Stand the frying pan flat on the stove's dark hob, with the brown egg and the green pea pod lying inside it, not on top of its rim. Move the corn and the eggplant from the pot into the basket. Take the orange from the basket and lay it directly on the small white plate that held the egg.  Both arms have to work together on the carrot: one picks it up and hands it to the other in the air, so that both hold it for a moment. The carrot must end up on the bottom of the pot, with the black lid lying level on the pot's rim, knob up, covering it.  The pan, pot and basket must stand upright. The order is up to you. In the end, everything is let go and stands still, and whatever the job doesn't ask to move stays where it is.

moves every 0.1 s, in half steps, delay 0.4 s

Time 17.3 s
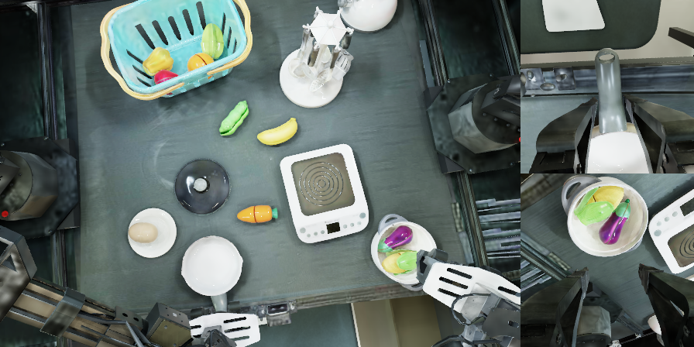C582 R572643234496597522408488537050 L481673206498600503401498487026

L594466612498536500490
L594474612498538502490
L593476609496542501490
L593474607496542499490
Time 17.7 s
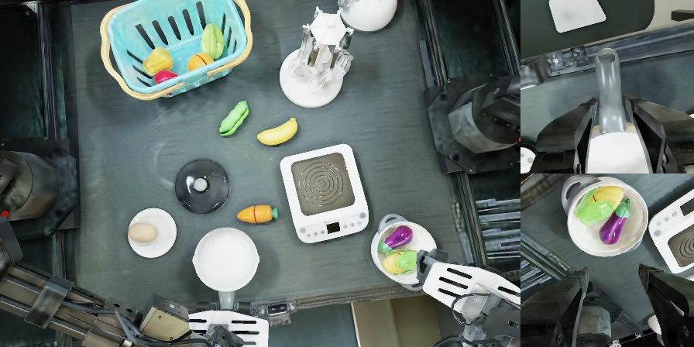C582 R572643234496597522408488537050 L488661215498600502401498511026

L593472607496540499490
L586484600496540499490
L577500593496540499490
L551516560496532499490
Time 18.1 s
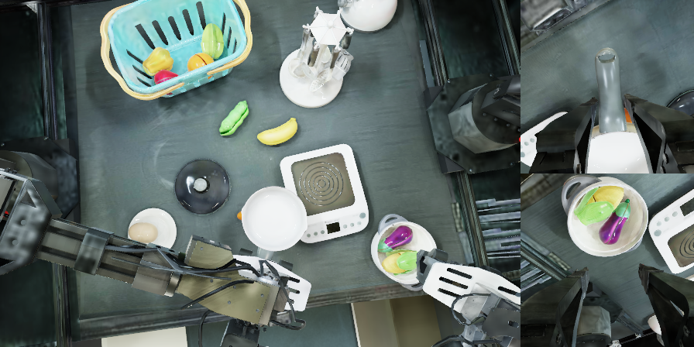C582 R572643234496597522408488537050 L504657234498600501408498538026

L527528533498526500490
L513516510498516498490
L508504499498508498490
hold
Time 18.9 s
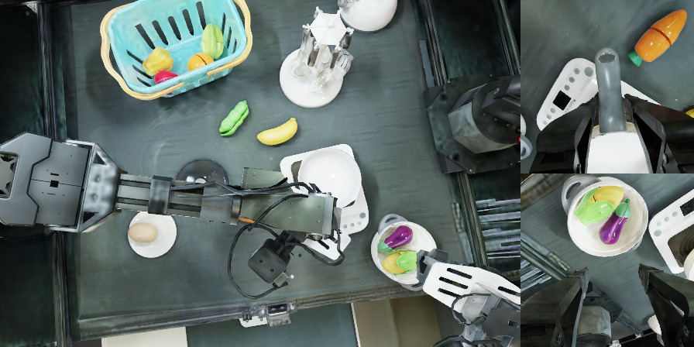C582 R572643234496597522408488537050 L519660251498600500424499565026

L500514490502500500490
L499532482506502499490
L496540483506502499490
L495542483
L492538489
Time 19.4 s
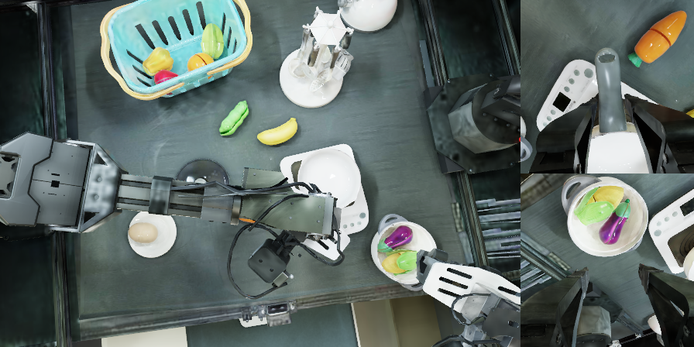C582 R572643234496597522408488537050 L519661251498600499424499565026

L494534497
L495520503
L497504510502496500490
L497504510
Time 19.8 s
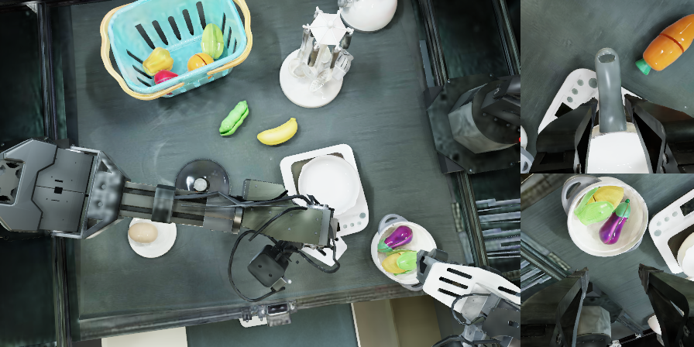C582 R572643234496597522408488537050 L519667249499600502425498567026

L495506507
L495506507502498502516
L495506503502498502516
L495506505502498502513
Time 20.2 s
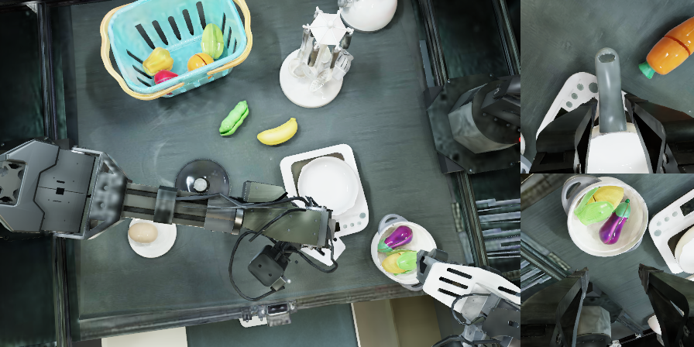C582 R572643234496597522408488537050 L519668249500600502425498566026

L495504503
L497504504
L497504504
hold
hold
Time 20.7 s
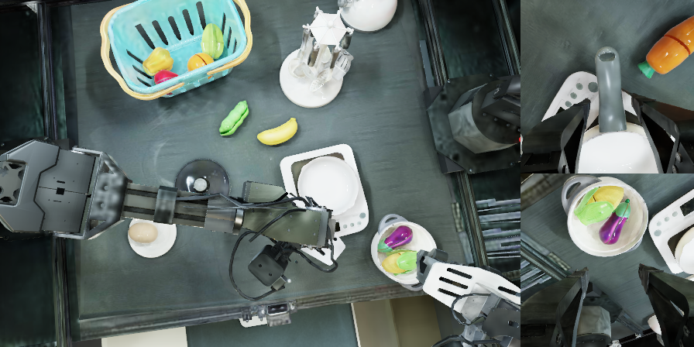C582 R572643234496597522408488537050 L519668249500600503425498566041

hold
hold
L505468497499500496500
L509436495
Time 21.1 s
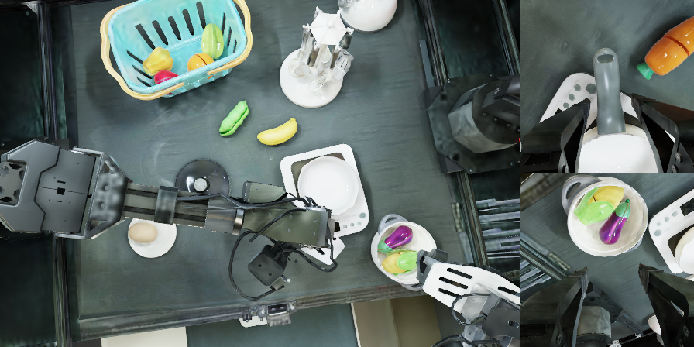C582 R572643234496597522408488537050 L519669249499600503425497566041

L507414493501480492500
L510400489502462490500
L497420504504430486500
L486444522506406487500
L466468547506396485500
L451480567508396485500
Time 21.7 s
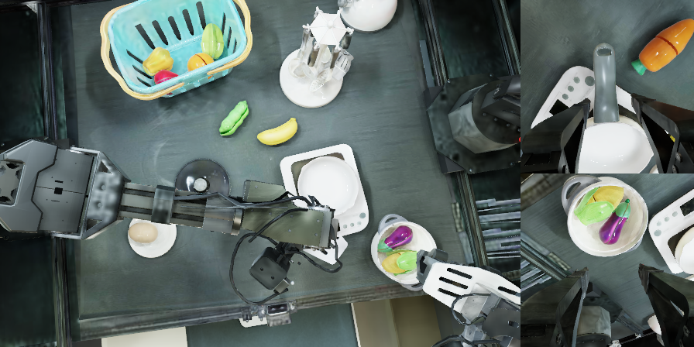C582 R572643234496597522408488537050 L518661250498600504417496555041

L445486581507394481500
L447492585507394481500
L447496581505394479505
L450498575506394477505
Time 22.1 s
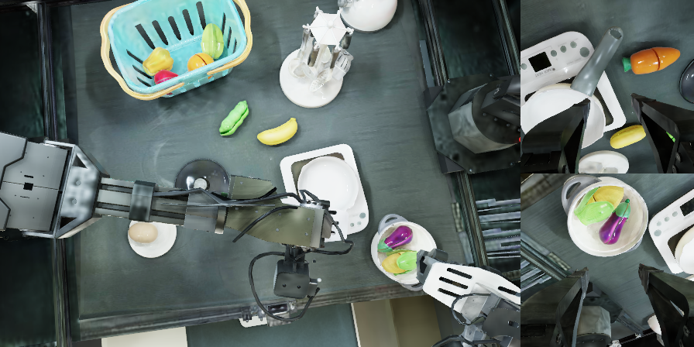C582 R572643234496597522408488537050 L513656256500600508400500494041

L450498575506394475500
L450498575504394474500
L447496579504396472500
L447496581505396470500
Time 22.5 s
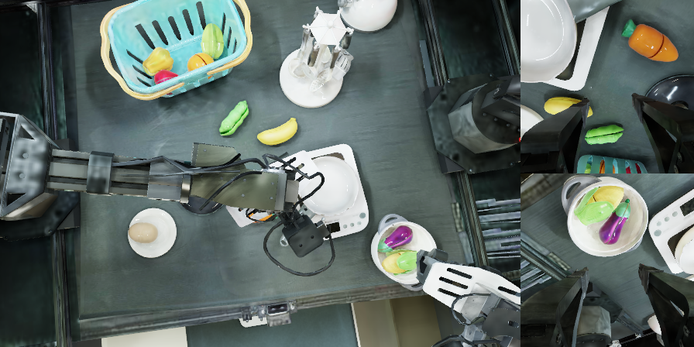C582 R572643234496597522408488537050 L503658271503599514429511431045

L449504581503396468500
L451512580503396468500
L465518570501398466500
L475526557501400468500
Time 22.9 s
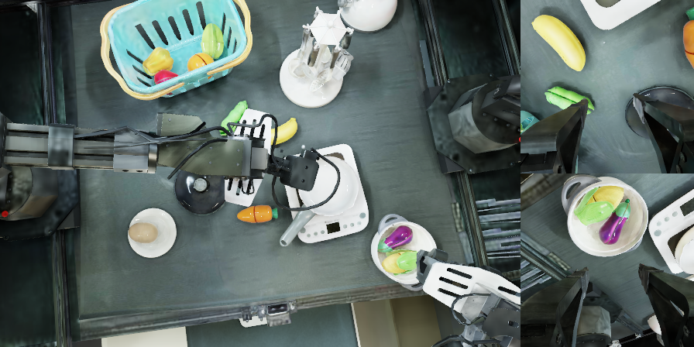C582 R572643234496597522408488537050 L493659284506598519493520402045

L491526535502424472500
L499522522501444478500
L505514509502472488500
L505506507503490496500
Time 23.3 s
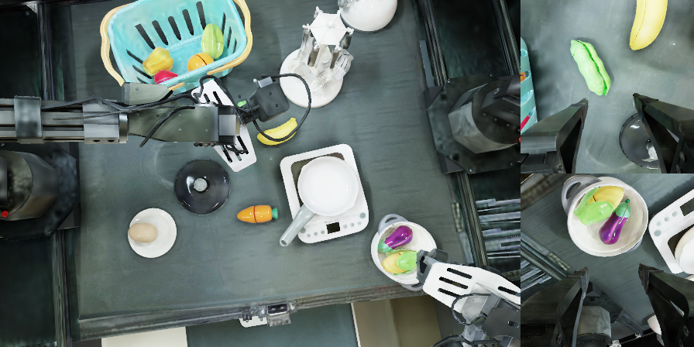C582 R572643234496597522408488537050 L485662297510596525561514422045

L501504504
L502504502
L502504502
L502506502
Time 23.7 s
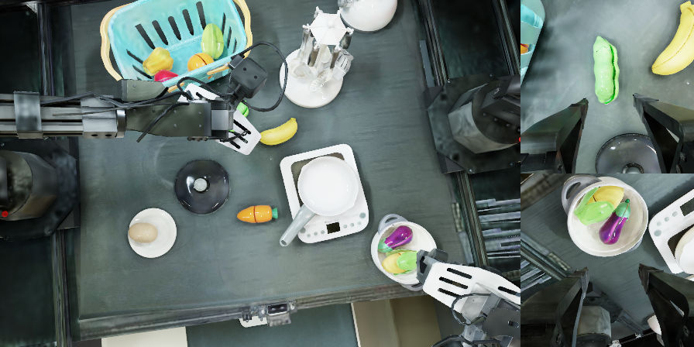C582 R572643234496597522408488537050 L485665299512595528579508440045

L504502503
hold
hold
L504498501
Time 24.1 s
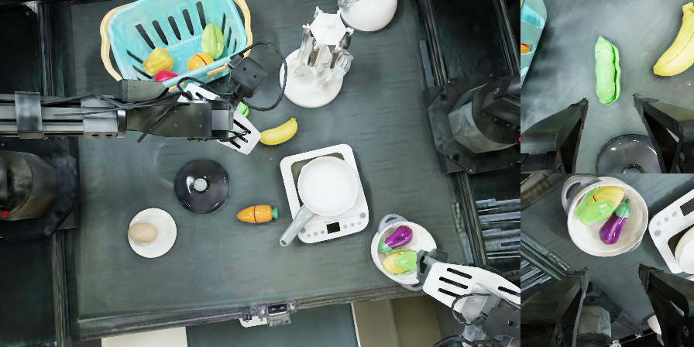C582 R572643234496597522408488537050 L485665300511595529579509440045

hold
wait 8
L509510507500492498500
L516518515501484496500
L515532521500484498500
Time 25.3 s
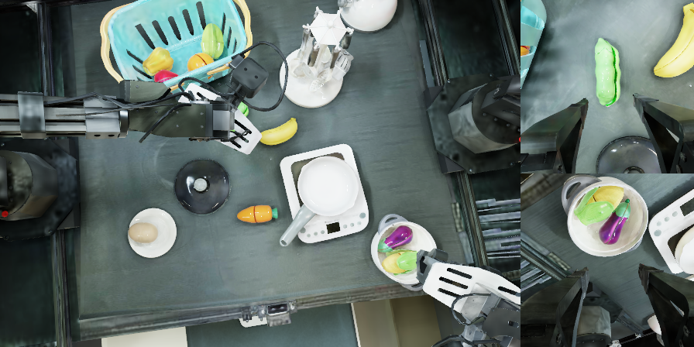C582 R572643234496597522408488537050 L485665300511595529579509439045

L511542524500488498500
L501548522500492502500
L495548519
L492532511
L491516507
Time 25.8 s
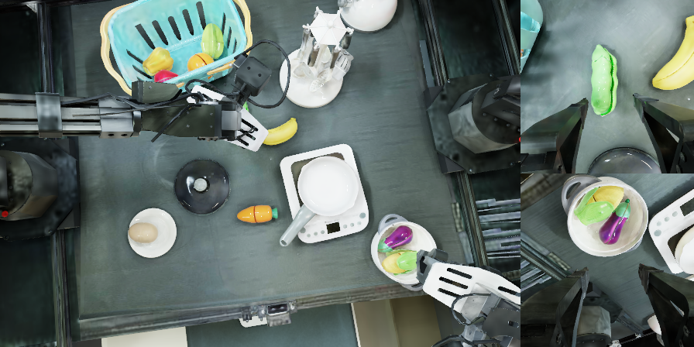C582 R572643234496597522408488537050 L488670302511595530583508445045

L490508502
L488508502
L486508502
L488508502
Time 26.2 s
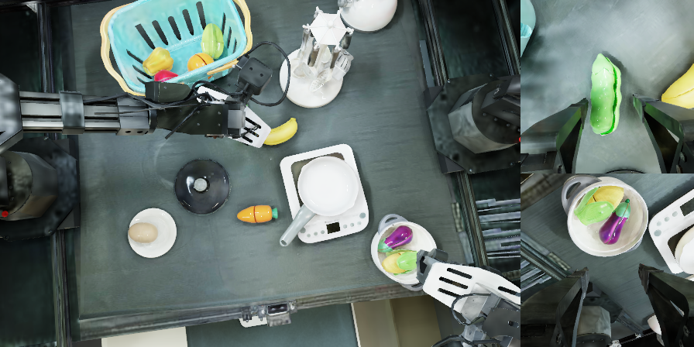C582 R572643234496597522408488537050 L488675304511595530584507446045

L490506502
L491506503
L496502499
hold
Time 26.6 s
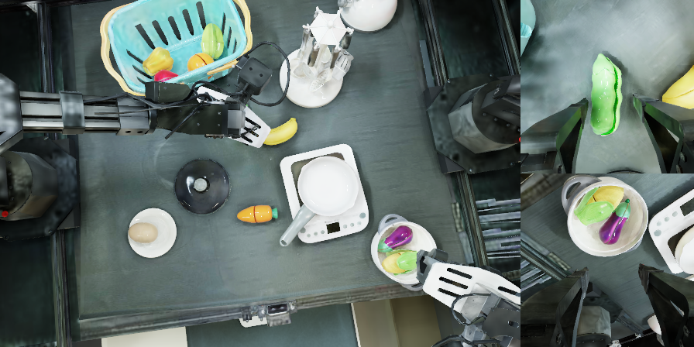C582 R572643234496597522408488537050 L488676304510595530584508447045

hold
hold
L498500500500502502460
L500500500500502500460
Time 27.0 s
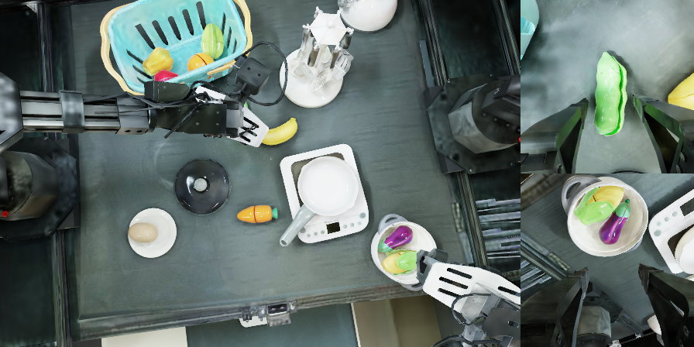C582 R572643234496597522408488537050 L487676305509595530585508447045

L500500498500500500467
L500500498500500500467
L500500500500500500467
hold
hold
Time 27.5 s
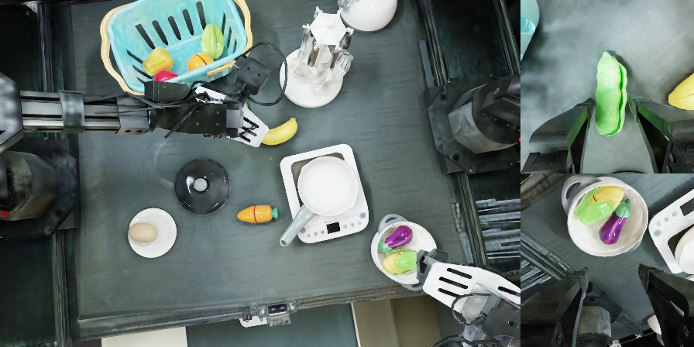C582 R572643234496597522408488537050 L487676305509595530585508447034

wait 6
L507464493500502498490
L514430488501504494490
L514408490501522496490
L515400494498540500490
L536420475497572506490
L557440456497596510490
L586450440497604508490
L606450427497604504490
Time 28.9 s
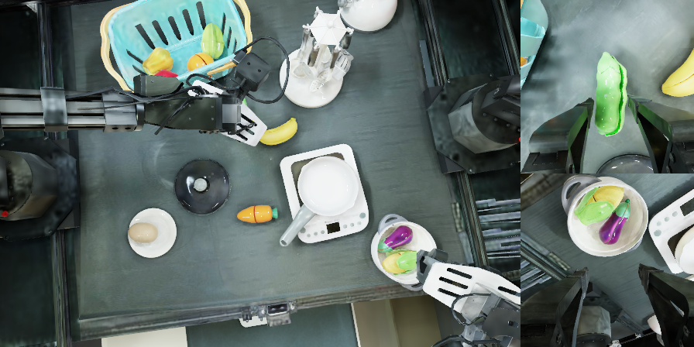C582 R572643234496597522408488537050 L487666303511595528577510437034

L611458424500606502490
L608458430502608498490
L603462435505608495490
L605458435505608491490
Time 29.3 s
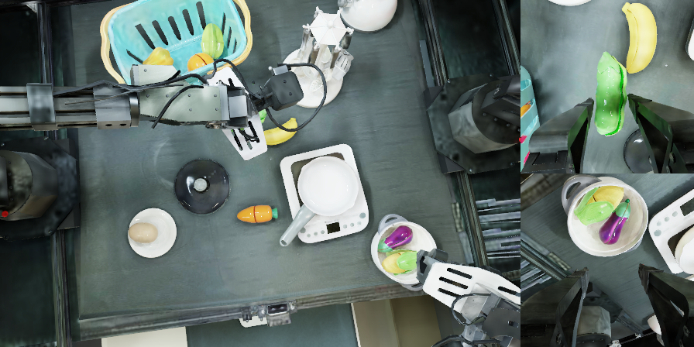C582 R572643234496597522408488537050 L498658295518597517524512404034

L610458430508606487490
L615458425511606483490
L600474428511606479490
L584488440512604477490
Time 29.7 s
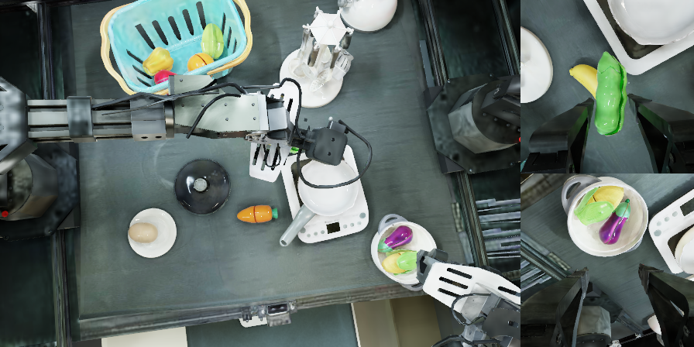C582 R572643234496597522408488537050 L515654285525597505456516412034

L554502462511580479490
L534506475507558481490
L519496485502530486490
L507496491499512494490
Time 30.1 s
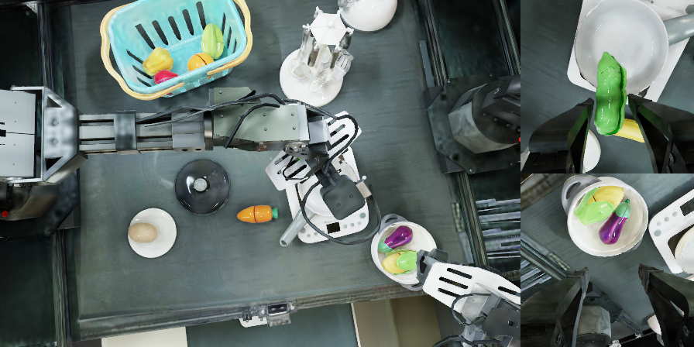C582 R572643234496597522408488537050 L531652274531595493412526461034

L503492494
L503492496
L503490496
L503490496
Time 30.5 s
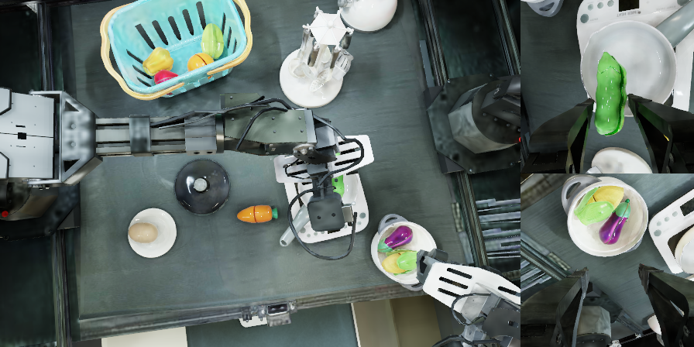C582 R572643234496597522408488537050 L535654271536593488407534486034

L502490500
L504490501
L502492500
L502492498
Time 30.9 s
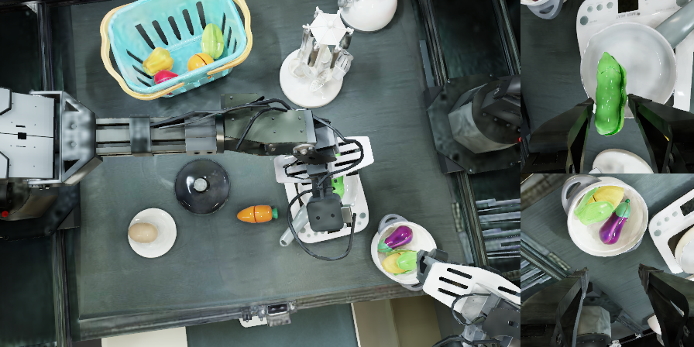C582 R572643234496597522408488537050 L535654271536592487407534486034

L502492500
L502492500
L502492502
L502494500
L502494500
L502494500
L502494500
L502494502
L502494500
L502494498
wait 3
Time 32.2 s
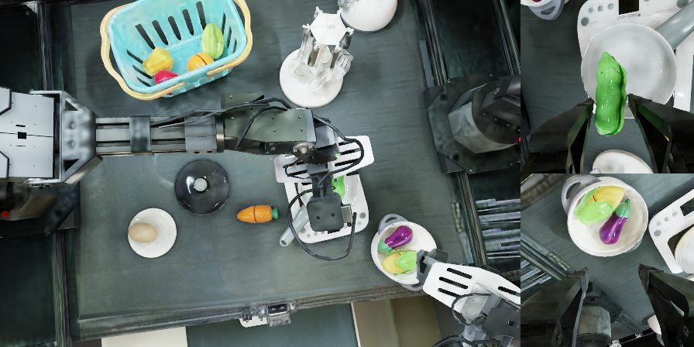C582 R572643234496597522408488537050 L535654271536592487407535486034

hold
hold
hold
L505516495494496497490
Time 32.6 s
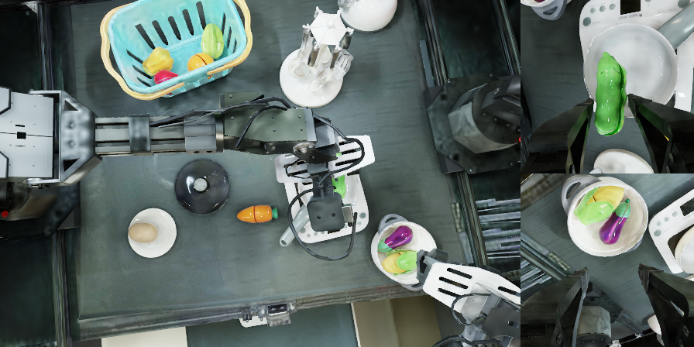C582 R572643234496597522408488537050 L535653271537592487407535486034

L511532492491494495490
L513542492488494496490
L509554495490494500490
L503564492493496503490
L502566486497500504490
L502564486
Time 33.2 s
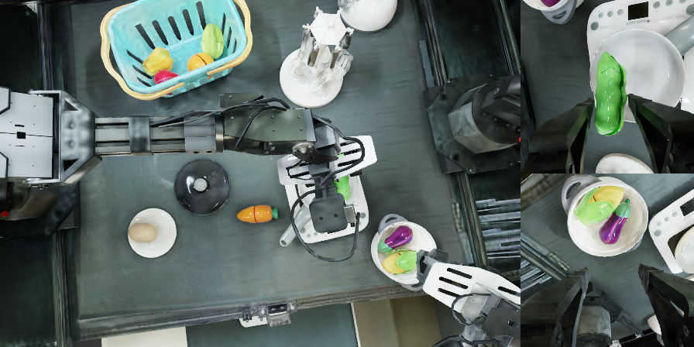C582 R572643234496597522408488537050 L538653269542589484410539483034

L500564488499502506490
L497552495499500506490
L494540501499500506490
L490538500499500508514
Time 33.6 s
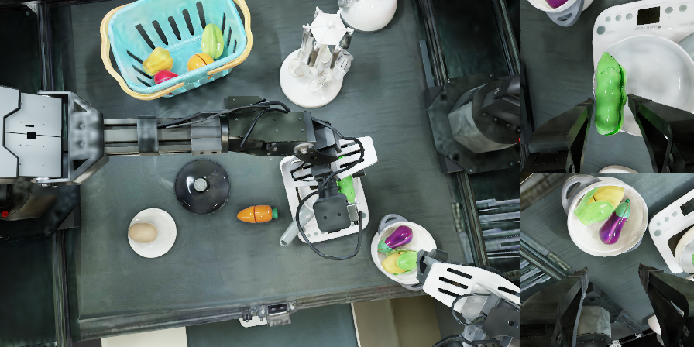C582 R572643234496597522408488537050 L540658269544588482411540480034

L490536498499500506509
L490534497499500506507
L490534497501500506500
L490532498501500506500
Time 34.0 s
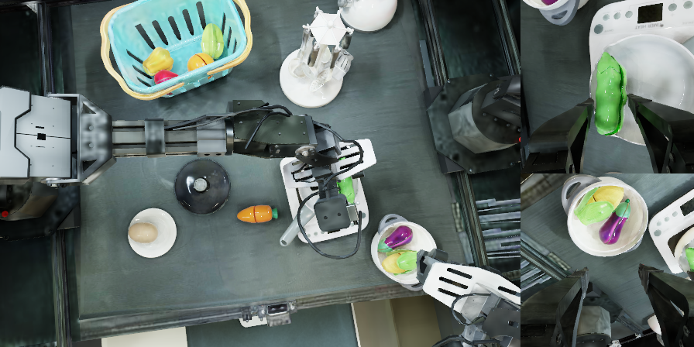C582 R572643234496597522408488537050 L541660269543588482411540480034

L490534497501500506500
L492526497
L494518497
L498512500
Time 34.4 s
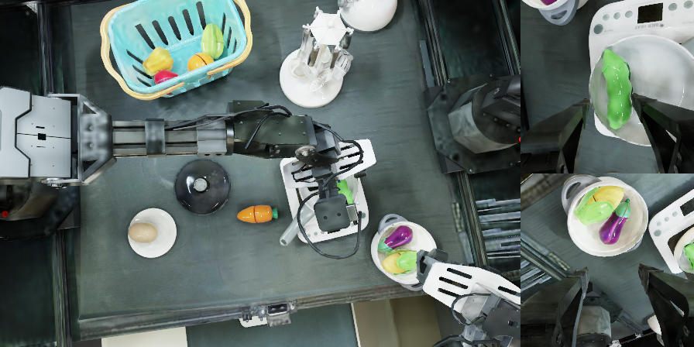C582 R572643234496597522408488537050 L541661269543588482410540480042

L498506500
hold
hold
hold
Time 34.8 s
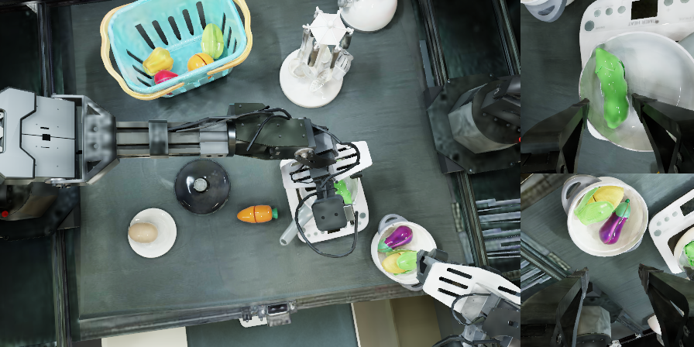C582 R572643234496597522408488537050 L540665269541589483410538480042

hold
L497464493
L492432489499502496500
L486398484496492499500
L482378485493482503500
L431414475492472513500
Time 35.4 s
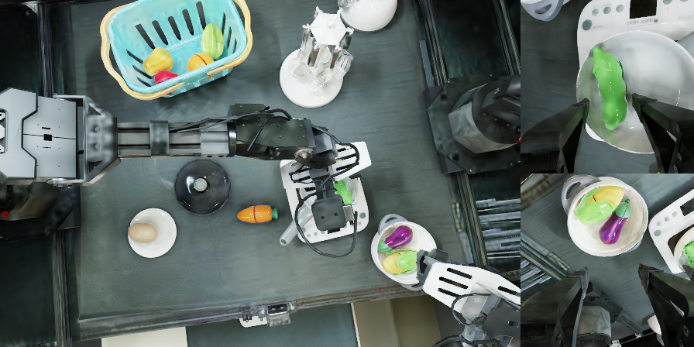C582 R572643234496597522408488537050 L539665269540590483409537479042

L388446467491466517500
L356478462491462521505
L350498461492460523505
L348504465494456523506
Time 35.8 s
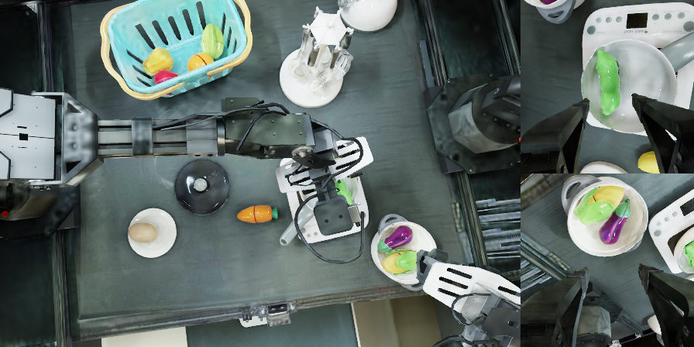C582 R572643234496597522408488537050 L533652267537591483410531468042

L348508465494456523500
L348508463494456523505
L348510465496456524500
L348510465499456522505
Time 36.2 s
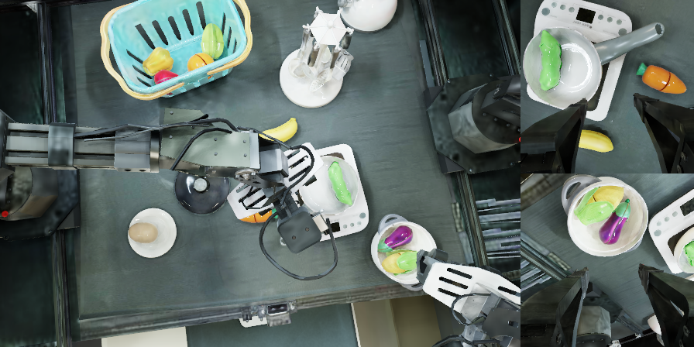C582 R572643234496597522408488537050 L507651260527595487420515442048

L346510462501456522500
L346510462503458523505
L346512462503460523500
L358522466505460521500
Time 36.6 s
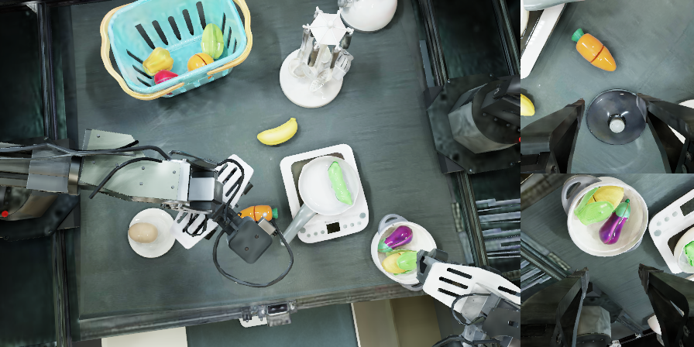C582 R572643234496597522408488537050 L480653254517598490440502420053

L367534470505460521500
L410546480505468519500
L449552492505474517500
L480538501504486511500
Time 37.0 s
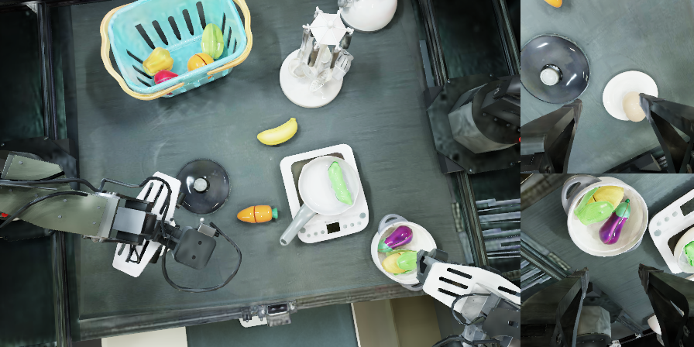C582 R572643234496597522408488537050 L454654247507600493467496406058

L491524505503494507500
L493514503
L495512503
L493512503503502505500
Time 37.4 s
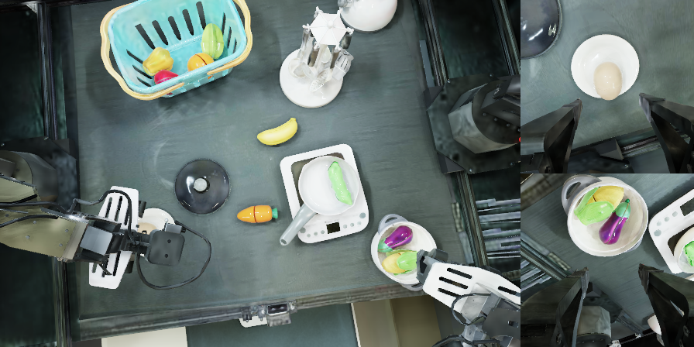C582 R572643234496597522408488537050 L443660244500600496485496401058

L495510503503502505500
L496508501
L498504502
hold
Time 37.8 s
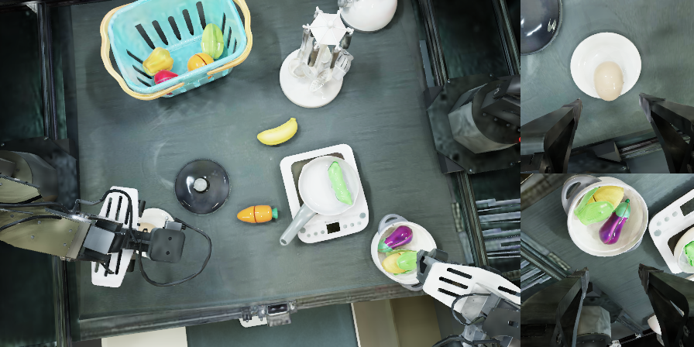C582 R572643234496597522408488537050 L442661244499600496486496401058

hold
hold
hold
hold
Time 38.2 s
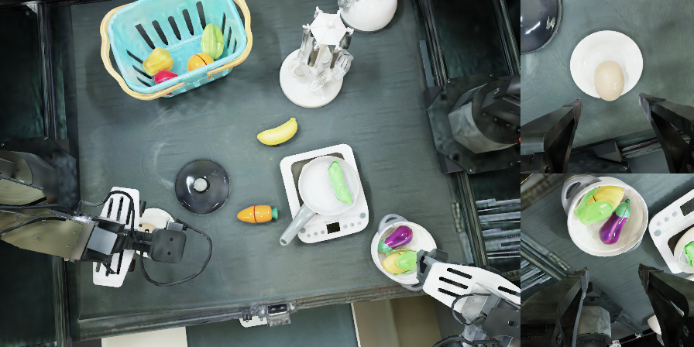C582 R572643234496597522408488537050 L442662245498600497485497401058

L500518498
L500536498
L500548498
L498554498
L496552497
L498546498
L498528500
L500512500
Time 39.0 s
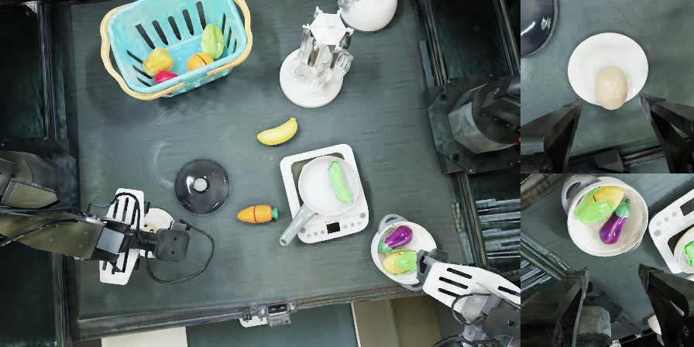C582 R572643234496597522408488537050 L442669244498600497485497401058

L498504500
hold
hold
L500500500500498500460
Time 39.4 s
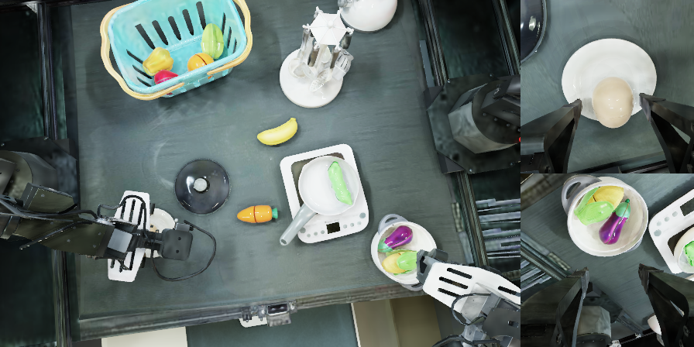C582 R572643234496597522408488537050 L442675244498600497485497401058

L500500500500498500460
L500500500500498500460
L498502500500498500460
L498502500500498500460
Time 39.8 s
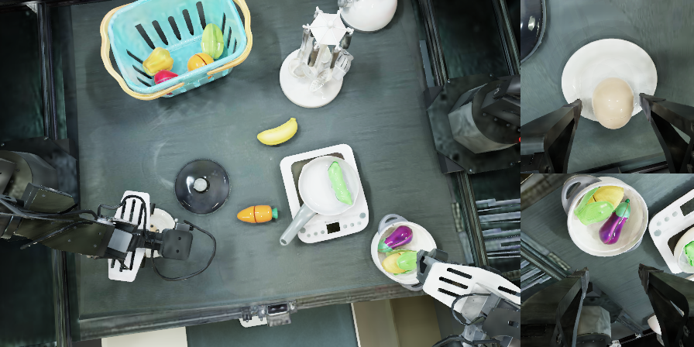C582 R572643234496597522408488537050 L442675244498600497485497401045

L500500500500500500460
hold
hold
hold
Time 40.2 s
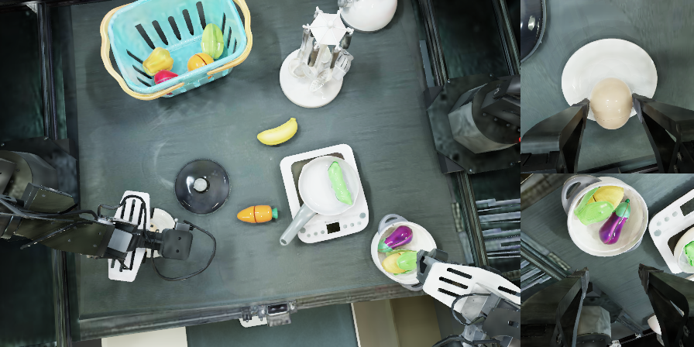C582 R572643234496597522408488537050 L442675244498600497486497401042

hold
L514472502498498498490
L526444502497498493490
L561430511497498491490
L591432524499498492490
L622444535497498491490
L643454542498498490490
L651460543498498490490
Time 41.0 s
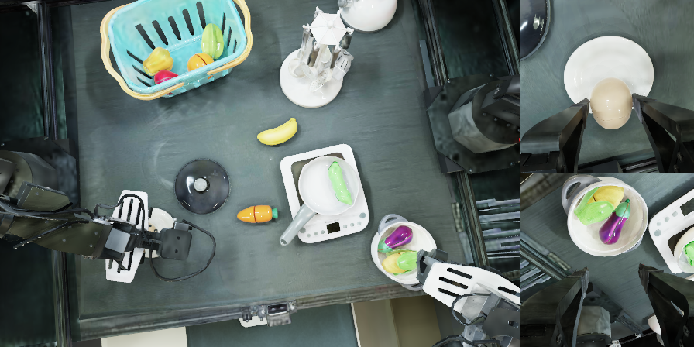C582 R572643234496597522408488537050 L444669245498600497486497401042

L651460543498498488490
L649462541500500488490
L649460541500500488490
L652460539498500488490
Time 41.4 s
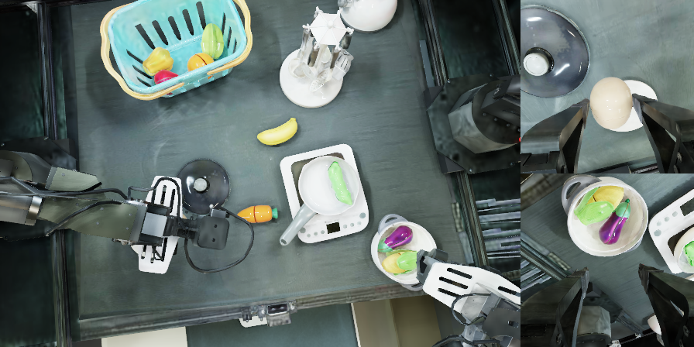C582 R572643234496597522408488537050 L466662251502600496486496401042

L649458543498500488490
L653454544498498488490
L653452546498498488490
L647458545498500486490
